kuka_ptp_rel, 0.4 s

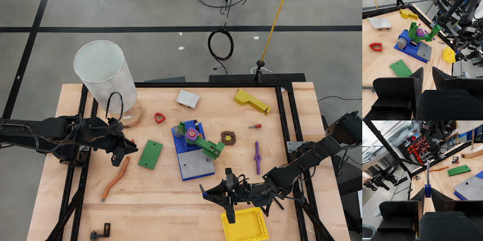R joints 35 90 37 33 31 40, -163 -62 177, -3 96 -29, 88 -11 -45, 12. L joints -1 45 38 -31 -1 -39, -10 190 216, -1 -79 -62, -78 -38 50, 16. Camera -271 15 1049, 40 1 -92, 1 -100 -1

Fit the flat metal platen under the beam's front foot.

R: PTP_REL {A1 -1.57, A2 -6.47, A3 -0.01, A4 -17.69, A5 -5.78, A6 -8.18}
R: GRIP(0.0)
L: PTP_REL {A1 1.96, A2 -0.48, A3 0.89, A4 -3.22, A5 1.03, A6 0.22}
L: GRIP(16.9)
